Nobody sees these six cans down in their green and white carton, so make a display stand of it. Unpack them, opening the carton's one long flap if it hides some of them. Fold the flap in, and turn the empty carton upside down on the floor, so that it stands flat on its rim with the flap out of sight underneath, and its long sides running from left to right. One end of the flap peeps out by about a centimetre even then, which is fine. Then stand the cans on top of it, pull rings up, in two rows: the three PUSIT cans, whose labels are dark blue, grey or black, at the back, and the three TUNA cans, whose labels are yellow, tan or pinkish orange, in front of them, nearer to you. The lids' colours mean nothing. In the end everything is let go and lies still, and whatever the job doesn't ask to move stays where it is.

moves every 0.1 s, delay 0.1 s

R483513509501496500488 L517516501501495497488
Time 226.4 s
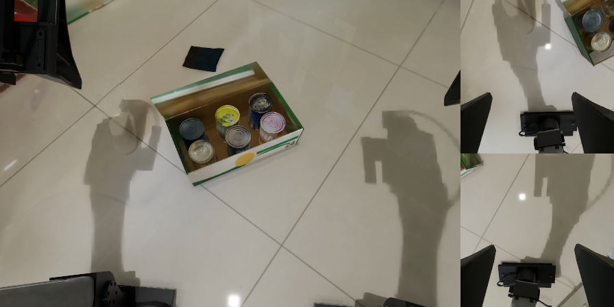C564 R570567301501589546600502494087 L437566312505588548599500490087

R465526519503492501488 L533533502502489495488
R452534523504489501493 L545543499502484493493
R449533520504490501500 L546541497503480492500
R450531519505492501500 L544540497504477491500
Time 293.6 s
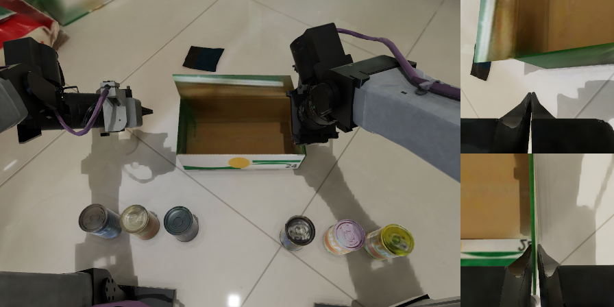C564 R531626320499591540600501500005 L457610330580548535501558418000

R519498495502508496497 L499502505507503496500
R516498499502506496497 L500508502502502496500
R515498500501506496497 L499506501500501496500
R515498500501505496497 L497501503501500497500
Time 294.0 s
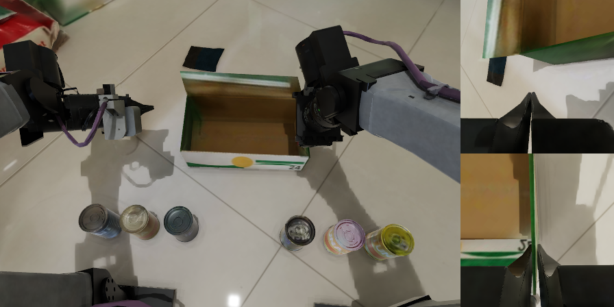C564 R532626319500591540600501497005 L457609331582545536499563423000

R514498500502505496497 L497501504
R514498500502505496497 L497502503
R514498500502505496497 L497503502
R514498500502505496497 L497503501
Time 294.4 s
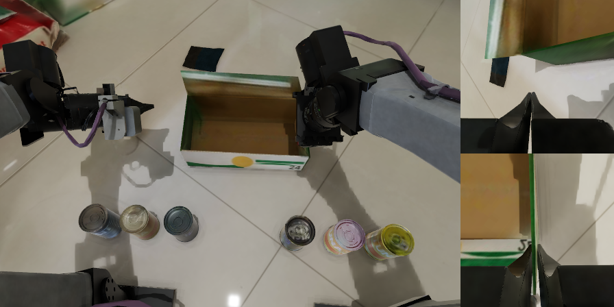C564 R532626319500591540600501497005 L457609331582544537499565424000

R514498500501505496497 L497503501
R514498500501505496497 L497503501
R514498500502504496497 L497503501
R513498500502504496497 L497503501
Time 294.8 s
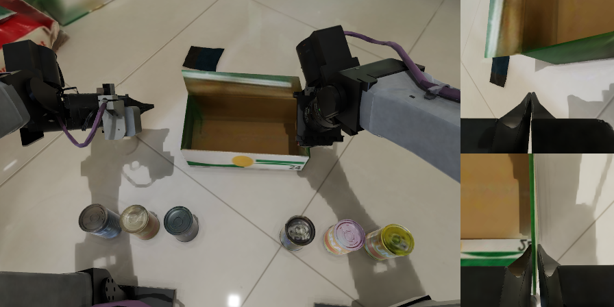C564 R533626319501591540600501496005 L457609331582544537500565424000

R513498500501504496497 L497504501
R511498500501503496497 L498505501
R511498500501503496497 L499504501
R511498500501503496497 L500502501
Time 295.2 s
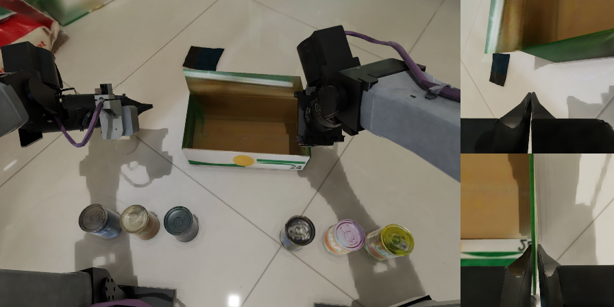C564 R533626319502591540600500495005 L457609331583543537501564423000

R511498500502503496497 L500502501
R511498500502503496497 L499503501
R511498500501503496497 L499503501
R511498500501503496497 L499502501
R511498500501503496497 L499502501
R511498500502503496497 L499503501
R511498500501503496497 L499503501
R509498500501502497497 L499502501
R507498500 L499503501
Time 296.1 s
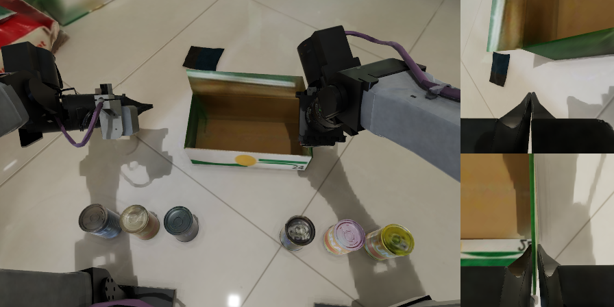C564 R534626319504591540600498494005 L457609331583542537501564424000

R506498500 L499503501
R506498500 L499503501
R506498500 L499503501
R506498500 L499503501
R506498500
R505498500
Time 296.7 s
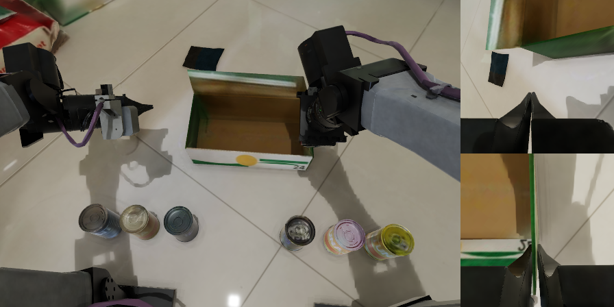C564 R535626319505591540600497493005 L456610331583542537501564423000

R503498500
R501498500
R500498500
R500498500
hold
R500498500
hold
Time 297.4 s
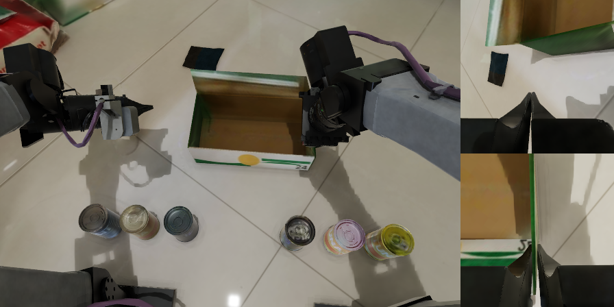C564 R536626319506591541600497492005 L456610331583542537501564423000

hold
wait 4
L506494508495494501500
L512489515490489501500
L516486518484483502500
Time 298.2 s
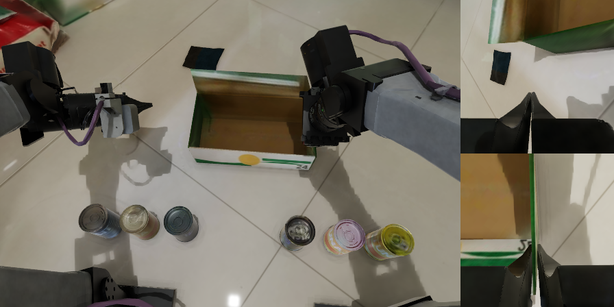C564 R536626319506591541600497493005 L457609334581543539503563423000

L517482518480480502500
L515479520480477503500
L513479521481475503500
L512481522482474504500
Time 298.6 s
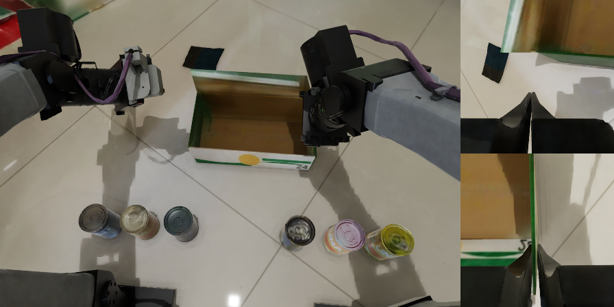C564 R536626319506591541600497493005 L464604340574552542515548414000

L512484522481474504500
L512491521480474504500
L513497520480474504500
L515499520481473504500
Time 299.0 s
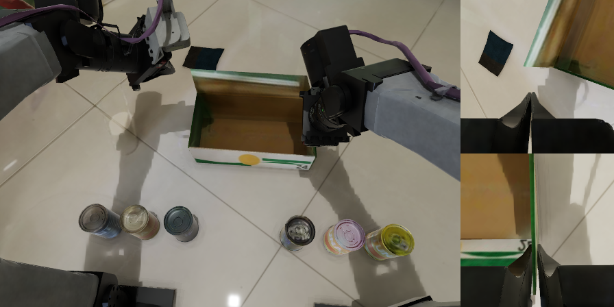C564 R536626319506591541600497493005 L470599347564563545531533411000

L518497521483473504500
L521498521483474505500
L522500520484474505500
L523503520485474505500
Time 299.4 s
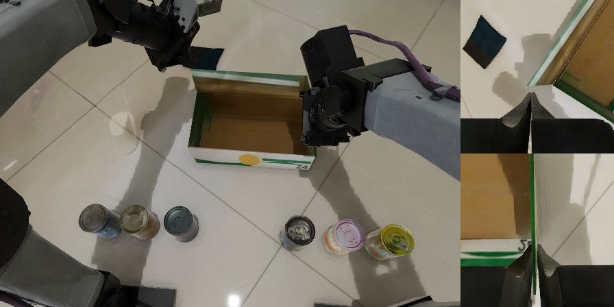C564 R536626319506591541600497493005 L478599353552574543548517414000

L524504519485474505500
L522505517486474505500
L522506516487474505500
L524518511489476504500
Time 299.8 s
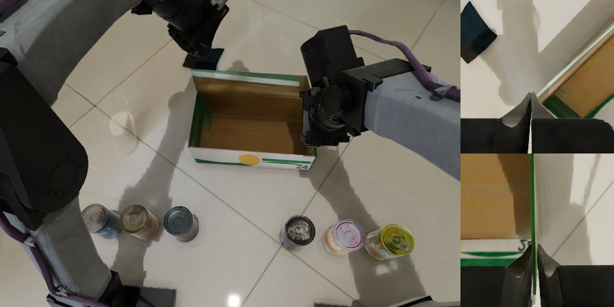C564 R536626319506591541600497493005 L486601358540584537564504423000

L528529508491478504500
L525534501492481504500
L521534498493484504500
L511519491497488503500
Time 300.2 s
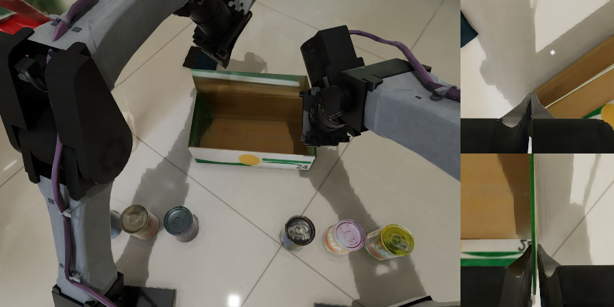C564 R536626319506591541600497493005 L495612358532589533575497434000

L503507485500491503500
L497501475500494503500
L496490471502496503500
L498480473505497502500
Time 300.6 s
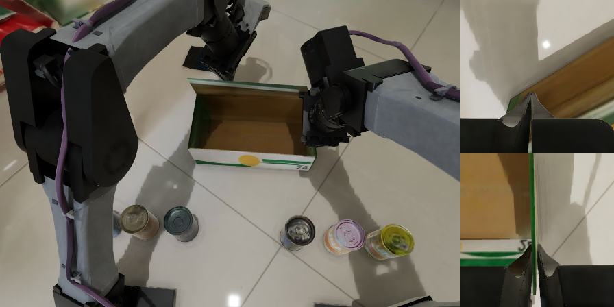C564 R536626319506591541600497493005 L495619352529591530579495439000

L499477474506498501500
L498484474505498501500
L497492473504498502500
L497500474503497502500
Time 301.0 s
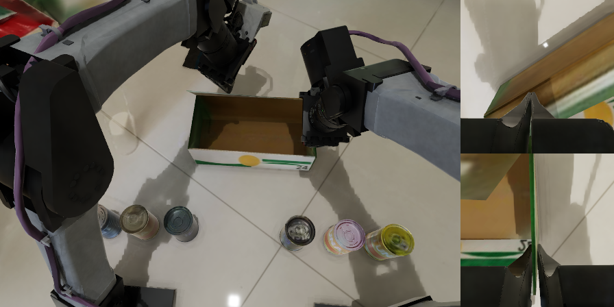C564 R536626319506591541600497493005 L495616345530590532579496438000

L497504476503497502500
L498508480503497502500
L497511482503497502500
L497507486503498503500
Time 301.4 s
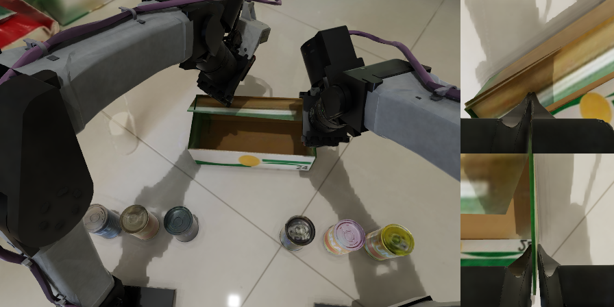C564 R536626319506591541600497493005 L495619340530589535579497439000

L497507486500498504500
L487487485499498504500
L476466482498498504500
L475464486505505502500
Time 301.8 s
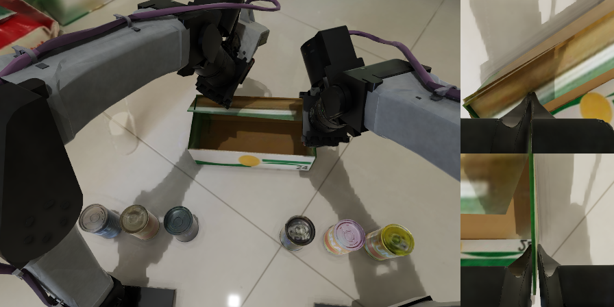C564 R536626319506591541600497493005 L491618334527592529579496439000

L483464503517511498500
L483474505522517498500
L481488497519520501500
L478498495518522502500
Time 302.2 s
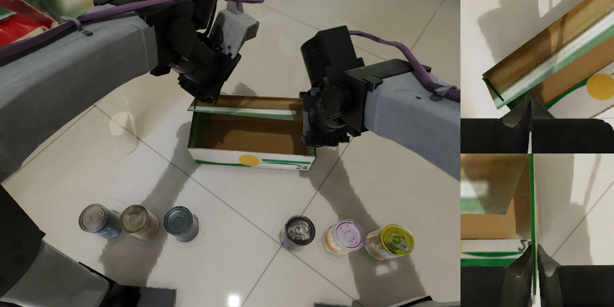C564 R536626319506591541600497493005 L487610336535584541571504430000

L477499495518523502500
L477497495519523502500
L479495496520524501500
L480495495520524501500
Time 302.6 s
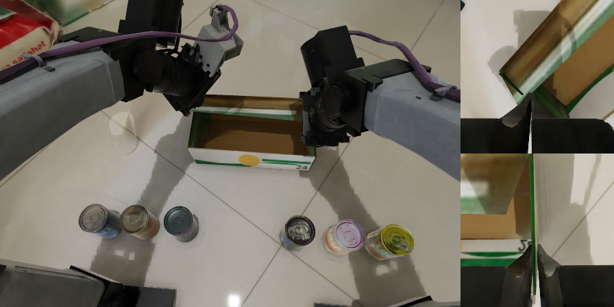C564 R536626319506591541600497493005 L479612336545576547556517419000

L481496494520524501500
L483496494520525501500
L484496494520525500500
L485496495521525500500
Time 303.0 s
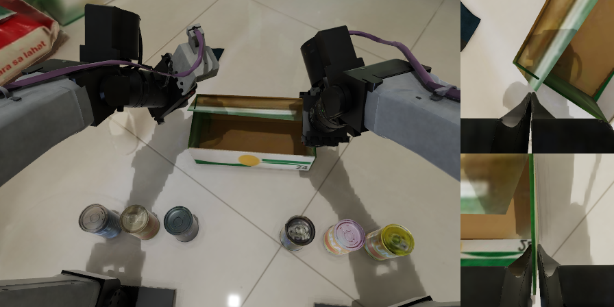C564 R536626319506591541600497493005 L471612336556566549539532413000

L486496494521526500500
L487496494522526500500
L487494494523526499500
L488495494523526499500
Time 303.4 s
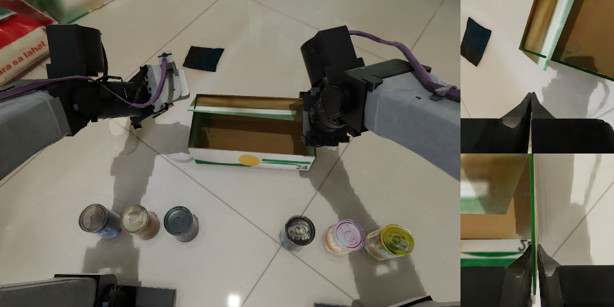C564 R536626319506591541600497493005 L464612336568557547521547414000

L489498494522527499500
L492502493520525500500
L493499498520523500500
L495490504517516498500
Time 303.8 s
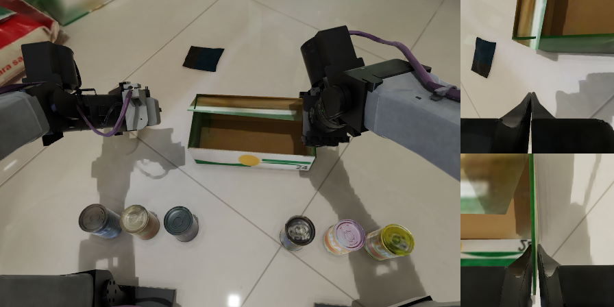C564 R536626319506591541600497493005 L458615332578549538504557418000

L496488509513511497500
L499489506509507498500
L501492502506504499500
L502494500504502500500
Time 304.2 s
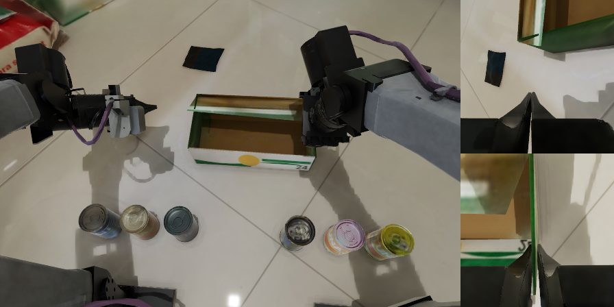C564 R536626319506591541600497493005 L457613334583543536499565424000

L502495500
L501496499
L501497499
L501496499
L501497499
L501497499
L501497499
L501497499
L501497499
L501497499
L501497499
L501497499
R500500500500500500527 L506513497508501501500
R500500501500500500527 L512530495514502501500
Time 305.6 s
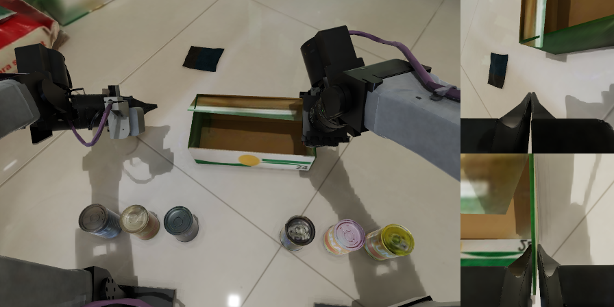C564 R536626319506591541600497493011 L457613336583542538498570428000

R500476500500500500519 L515540487511502500500
R500452500 L516540483504502498500
R503451504505495500500 L515536484
R506462508510490499500 L514537483495501497500
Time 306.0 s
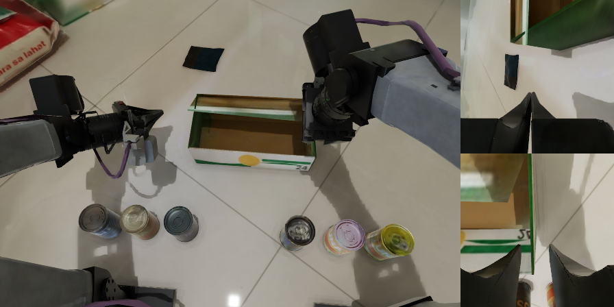C564 R536614319505590543600497493030 L459622334582536544495582443000

R509485501509484496500 L510525487495500498500
R508498500508480495500 L507512492495500498500
R508509493506477494500 L505506496496500499500
R509515490504475493500 L505506497497500499500
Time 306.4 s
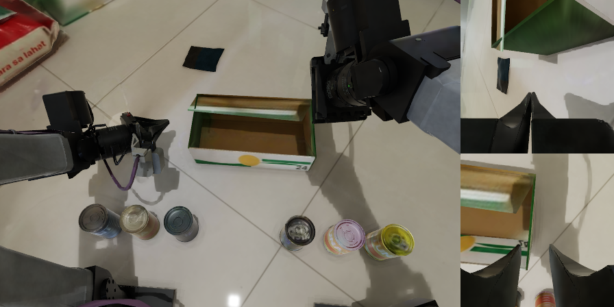C564 R538606323500581559599494508030 L461626333583535544496582442000

R509517490504474492500 L505505497497500499500
R508517490504474492500 L505506496496500499500
R507518490505473492500 L505507495496501499500
R507518491505473493500 L505506496496501499500
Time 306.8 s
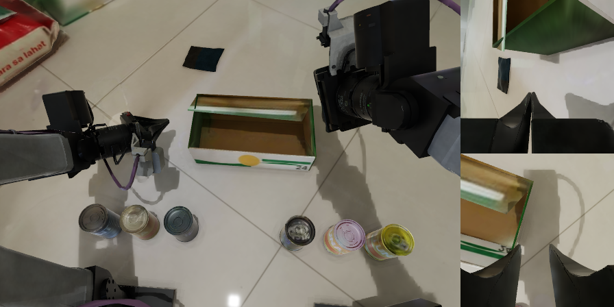C564 R541606324492573568595484529030 L461626333583535544496582443000

R506518491505473493500 L505506496497501499500
R504519491505472493500 L504505497
R503519491506472493500 L504505497
R502519491506472494500 L504505497
